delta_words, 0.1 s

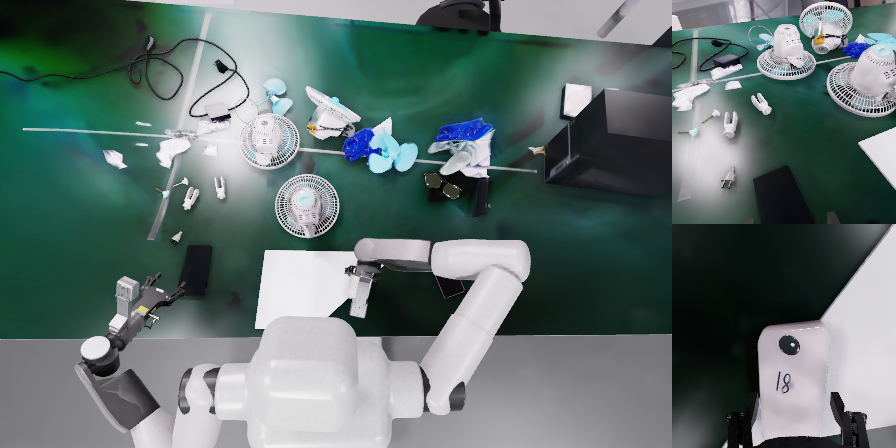R 99 1251 230, -1 100 0, -97 -1 24, 69. L -452 1137 192, 30 58 76, 93 1 -37, 70. Camera 1299, 1 95 31, 100 -1 0

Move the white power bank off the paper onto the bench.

R right 1 down 4 near 1 tipaway 0 open 1
